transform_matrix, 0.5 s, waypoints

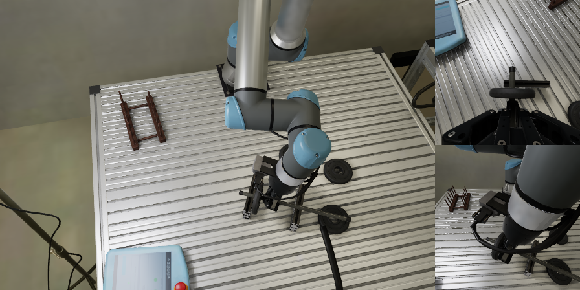R 568 -80 131, -10 -19 -98, -87 49 0, 11. Camera 997 -316 1126, -53 12 -84, 22 98 0
matrix: -0.477 -0.873 -0.103 0.568 -0.852 0.488 -0.189 -0.080 0.215 -0.002 -0.977 0.131; gripper: 0.011

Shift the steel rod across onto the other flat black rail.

matrix: -0.788 -0.592 -0.173 0.566 -0.579 0.806 -0.124 -0.077 0.212 0.002 -0.977 0.130; gripper: 0.000
